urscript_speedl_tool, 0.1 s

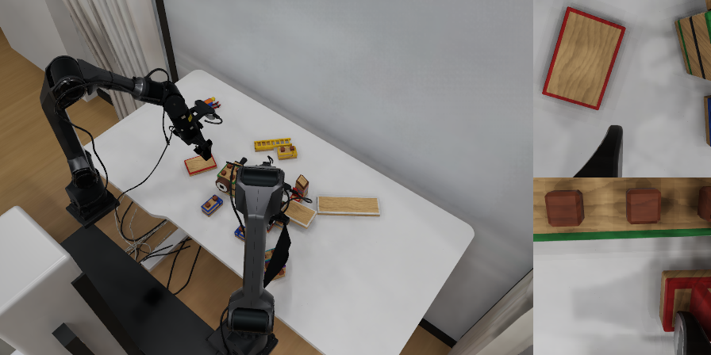R 1 1150 715, 0 100 -3, 84 -2 -55, 15. L -199 1013 892, 22 97 6, 66 -10 -74, 85. Camera 1182, 0 79 61, 100 0 0

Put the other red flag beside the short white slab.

speedl(in_tool([-0.004, 0.003, -0.002, 0.00, 0.00, 0.00]), a=5) # right
rq_move(217) # right
speedl(in_tool([0.000, 0.000, 0.000, 0.00, 0.00, 0.00]), a=5) # left
rq_move(38) # left
